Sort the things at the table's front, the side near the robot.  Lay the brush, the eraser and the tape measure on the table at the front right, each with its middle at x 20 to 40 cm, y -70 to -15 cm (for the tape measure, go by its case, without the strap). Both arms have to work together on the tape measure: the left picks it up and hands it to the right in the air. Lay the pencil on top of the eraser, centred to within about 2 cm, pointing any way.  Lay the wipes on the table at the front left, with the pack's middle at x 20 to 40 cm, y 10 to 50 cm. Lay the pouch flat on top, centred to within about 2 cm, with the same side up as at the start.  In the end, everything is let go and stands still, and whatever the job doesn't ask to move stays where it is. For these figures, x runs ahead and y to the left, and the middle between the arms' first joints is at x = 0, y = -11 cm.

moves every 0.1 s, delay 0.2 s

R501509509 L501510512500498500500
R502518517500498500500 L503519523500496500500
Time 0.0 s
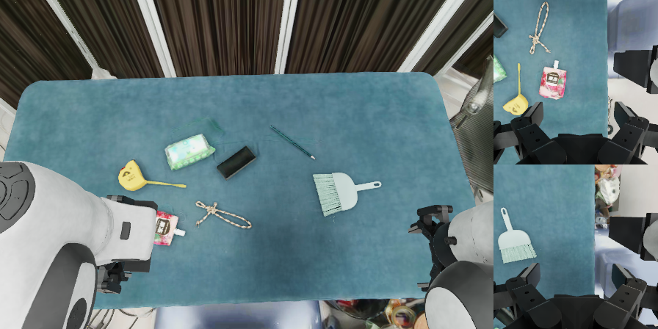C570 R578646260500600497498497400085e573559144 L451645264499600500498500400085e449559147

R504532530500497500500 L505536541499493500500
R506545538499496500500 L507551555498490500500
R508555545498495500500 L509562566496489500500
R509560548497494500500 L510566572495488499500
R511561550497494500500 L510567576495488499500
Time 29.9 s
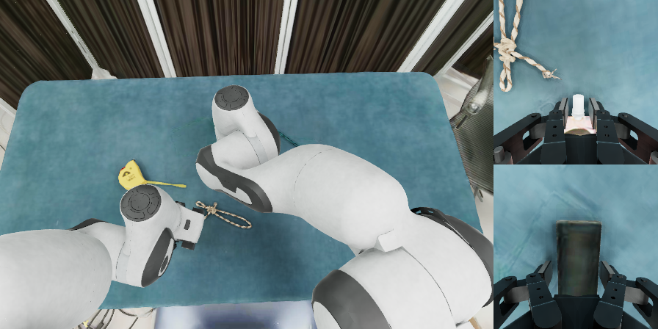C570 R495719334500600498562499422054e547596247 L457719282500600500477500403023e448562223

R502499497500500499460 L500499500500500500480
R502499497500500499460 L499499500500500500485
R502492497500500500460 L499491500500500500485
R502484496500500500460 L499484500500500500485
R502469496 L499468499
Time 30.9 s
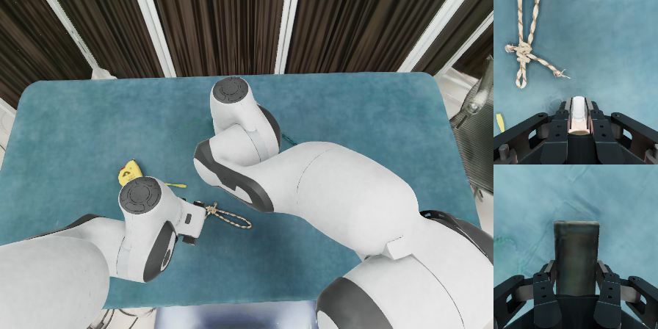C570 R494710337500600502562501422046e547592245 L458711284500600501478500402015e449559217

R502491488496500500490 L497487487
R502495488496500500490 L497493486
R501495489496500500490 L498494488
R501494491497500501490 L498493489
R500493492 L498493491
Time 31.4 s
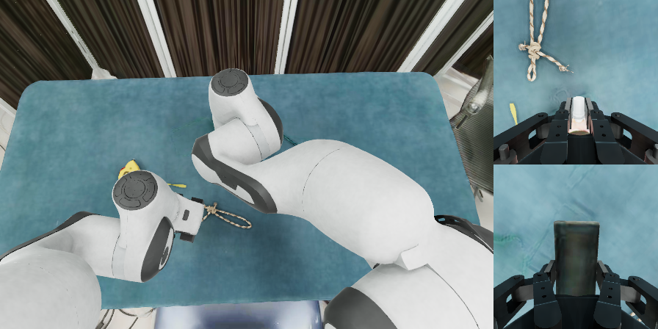C570 R495705336501600501563501422046e548588243 L458705284499600501478501402015e450556210

R499493494 L498492494
R499495495 L498494496
R499497497 L499496499
hold
L501502501
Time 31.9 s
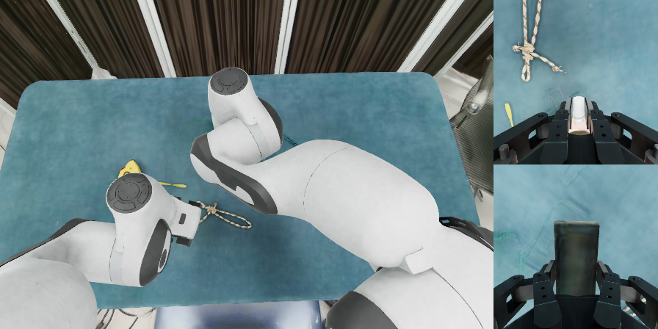C570 R495704334501600500563499422046e548587242 L457703282500600500477500403015e450555207

R501502501 L501503501
L501503501
R499501501 L501503501
R498501501 L501503501
R498501501 L501503501
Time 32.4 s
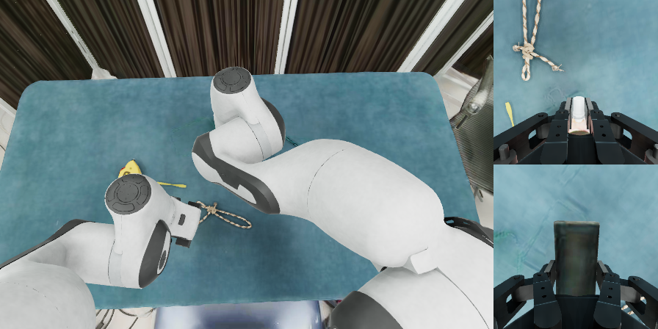C570 R495703333500600499563499422046e549586242 L457703282500600501477500403015e450554206

R499501501 L501503501
R499501502 L501503502
R499501502 L501503502
R499501502 L501502502
R499501502 L501501503
R499501502 L501500503
R499501502 L501500504
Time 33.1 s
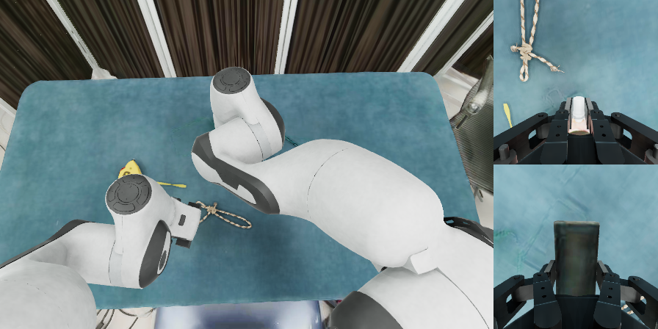C570 R495703333500600499563499422046e549586242 L457703281500600500477500403015e450554206

R499501502 L501500504
R499501502 L501500503
R499501502
R499501502
hold
hold
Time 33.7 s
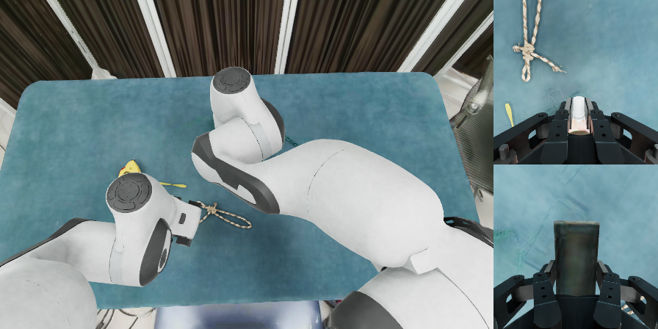C570 R495703333500600499563499422046e549586242 L457703282500600500477500403015e450555207

hold
R512499492500507500490 L492498495
R524498482500514500490 L484496491
R544495467500523499490 L472495484
R561490452500530499490 L461493478
R572485441499534498490 L451491471
R577481433499536498490 L446488467
R577482430500536499490 L445487464
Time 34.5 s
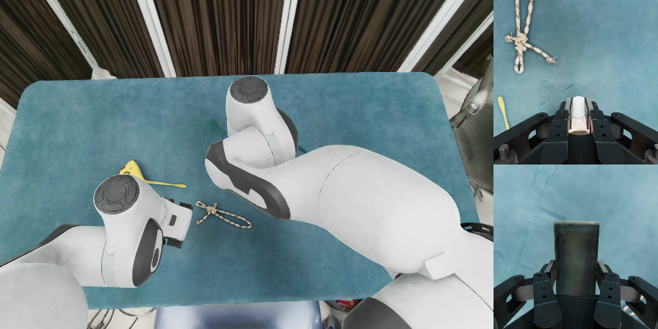C570 R504705329498600499544500410046e552581239 L451704280501600499477499403015e449554206

R574484429500537499490 L447487463
R572488429500537499490 L450488463
R571490430500537499490 L452489464
R569492431500536500490 L458491468
R568494432500536500490 L463493471
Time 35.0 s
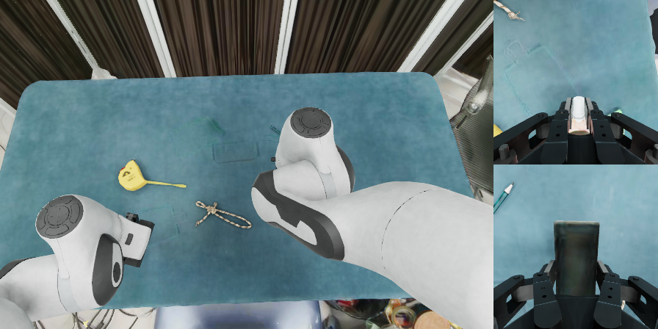C570 R531703309499600499500499400046e560566225 L431703270501600499477499403015e446553199

R568496432500536500490 L475502478
R567498433501537500490 L485509483
R561502437501534500490 L493516488
R555505441501532500490 L497522491
R538513453500524501490 L498522493
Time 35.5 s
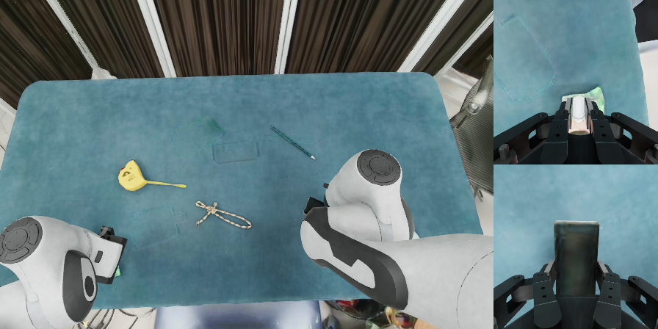C570 R558704289500600499455499411046e568558212 L420703264501600500478501402015e444552197

R523521465500517501490 L498521494
R509524478500509501490 L498516495
R502527486500505500490 L498511496
R499526491 L497508498
R498523493 L497506499
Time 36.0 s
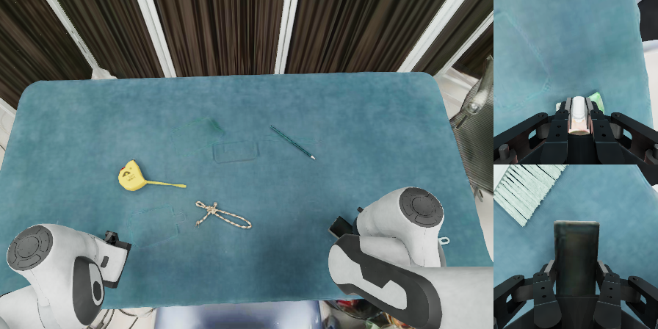C570 R571709277498600500434499425046e572556209 L420710262500600500478500402015e441554203

R497520494 L497506499
R497516496 L497507499
R498513497 L497507499
R498511498 L497507499
R498509498 L497505499
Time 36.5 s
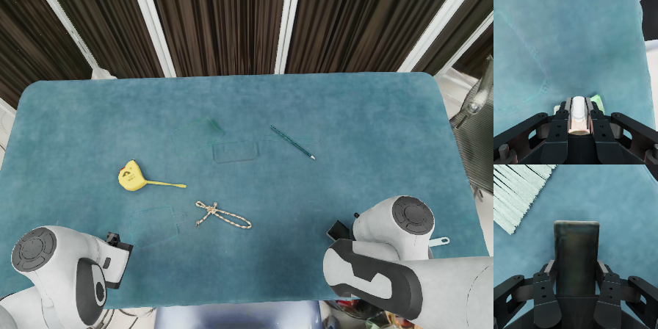C570 R571716275499600500432499426046e570559215 L420712262500600500478501402015e440555206

R498507499 L497504500
R498506499 L497502500
R498506499 L497502500
R498505498 L497501499
R498505498 L497501499
